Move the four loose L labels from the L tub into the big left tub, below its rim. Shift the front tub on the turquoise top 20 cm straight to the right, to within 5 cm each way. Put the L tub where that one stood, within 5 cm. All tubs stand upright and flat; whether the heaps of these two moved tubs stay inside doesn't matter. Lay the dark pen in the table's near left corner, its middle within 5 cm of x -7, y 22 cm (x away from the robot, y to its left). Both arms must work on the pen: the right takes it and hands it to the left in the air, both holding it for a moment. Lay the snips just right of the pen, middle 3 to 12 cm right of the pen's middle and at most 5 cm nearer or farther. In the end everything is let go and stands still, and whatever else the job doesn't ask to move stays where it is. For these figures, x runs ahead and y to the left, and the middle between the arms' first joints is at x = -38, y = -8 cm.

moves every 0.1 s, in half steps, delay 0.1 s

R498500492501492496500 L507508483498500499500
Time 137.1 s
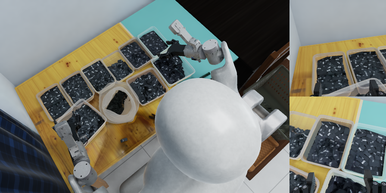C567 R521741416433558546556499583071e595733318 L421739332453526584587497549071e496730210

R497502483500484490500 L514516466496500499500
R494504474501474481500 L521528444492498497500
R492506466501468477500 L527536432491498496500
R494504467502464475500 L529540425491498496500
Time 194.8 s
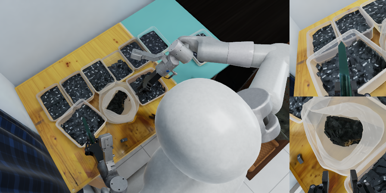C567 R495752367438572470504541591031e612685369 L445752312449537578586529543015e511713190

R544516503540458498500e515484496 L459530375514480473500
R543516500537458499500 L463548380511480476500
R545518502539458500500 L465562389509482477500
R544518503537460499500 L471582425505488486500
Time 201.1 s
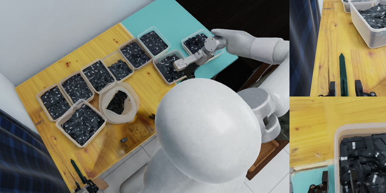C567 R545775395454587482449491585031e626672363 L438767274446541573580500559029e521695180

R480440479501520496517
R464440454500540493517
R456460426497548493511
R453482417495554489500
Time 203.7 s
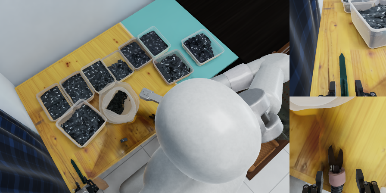C567 R518776346470594514541499591048e611697365 L438767274446541573580500559029e521695180

R511540491
R506524495498498499460
R506510495498498499460
R502502497500500500465
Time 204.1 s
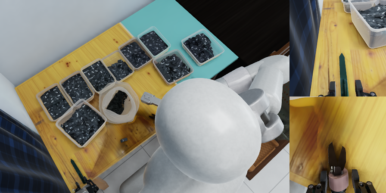C567 R519781345470595514541500591031e611698364 L438767274446541573580500559029e521695180

R501500498500500500474
R502500497500500500474
R502500497498500499474
hold
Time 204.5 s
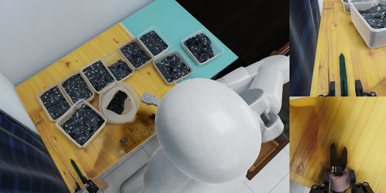C567 R519781345470595513541500591027e611698364 L438767274446541573580500559029e521695180

hold
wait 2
R496480502
R492460504
R463434497502490504490
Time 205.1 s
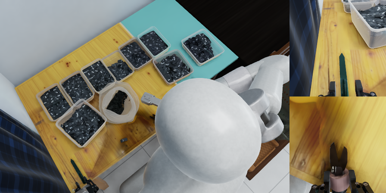C567 R519779344472595512541500591027e610698364 L438767274446541573580500559029e521695180

R445422484504478505490
R417436455502462508490
R401454435502452508490
R395468423500450507490
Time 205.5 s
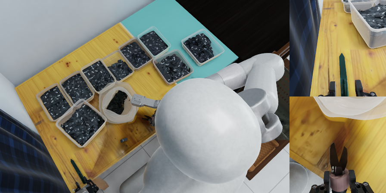C567 R508768338468595507521500598027e601700367 L438767274446541573580500559029e521695180

R393474422500452507490
R392484424501466506490
R390494427501476506490e364500501
R388502426499482504490e364490494
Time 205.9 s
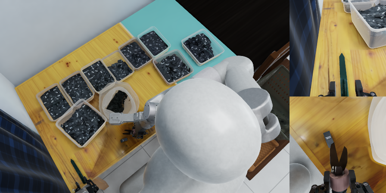C567 R488765322465594496492501600027e578706367 L438767274446541573580500559029e521695180

R385502438503486507490
R388504431501486506490
R393506427499488504490e383484459
R401510432499490504490e393474461
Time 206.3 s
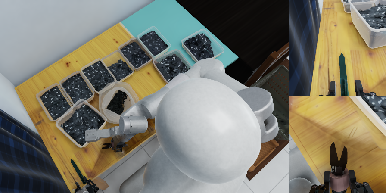C567 R466767308464593493482501598027e553706362 L438767274446541573580500559029e521695180

R405512447502490504490
R434520462501492503490
R459526475
R475536488e470486484
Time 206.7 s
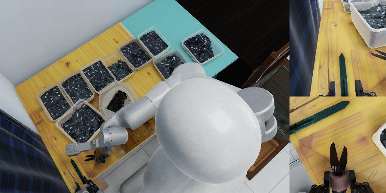C567 R450771299462592491476500597027e537703354 L438767274446541573580500559029e521695180

R480538486e473486486
R482534498
R487534498
R494520498500498500519
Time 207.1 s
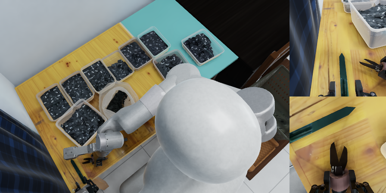C567 R447779297462592491476500597027e533702352 L438767274446541573580500559029e521695180

R498506496500498500519
R497498498500500500516
R498498499500500500505
hold
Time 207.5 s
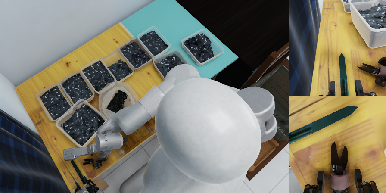C567 R446781297463592490475500597044e533702351 L438767274446541573580500559029e521695180

hold
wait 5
R503478502
R507458505
R517436511
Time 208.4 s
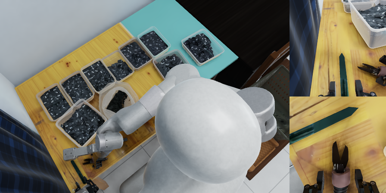C567 R447777297463592490475500597045e533701352 L438767274446541573580500559029e521695180

R527424514
R525434512
R522448510
R513474506e501472520
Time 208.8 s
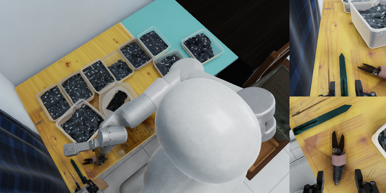C567 R452764298463592490475501597045e536698357 L438767274446541573580500559029e521695180

R502492504e495478511
R500502507
R503502502
R503504502
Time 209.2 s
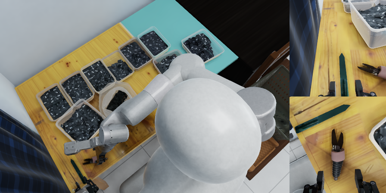C567 R452761298462592490475500597045e536695359 L438767274446541573580500559029e521695180

R503504502
hold
hold
hold
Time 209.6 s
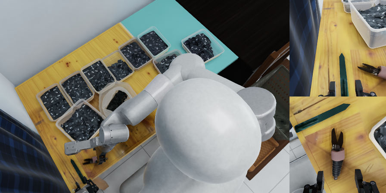C567 R452762299463592490475500597045e536695359 L438767274446541573580500559029e521695180

hold
hold
hold
hold
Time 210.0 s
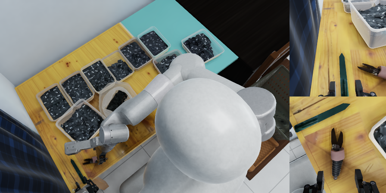C567 R453762299463592490475500597045e536695359 L438767274446541573580500559029e521695180

hold
hold
hold
hold
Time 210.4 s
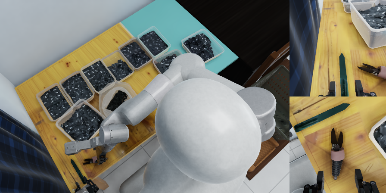C567 R453762299463592490475500597045e536695359 L438767274446541573580500559029e521695180

done
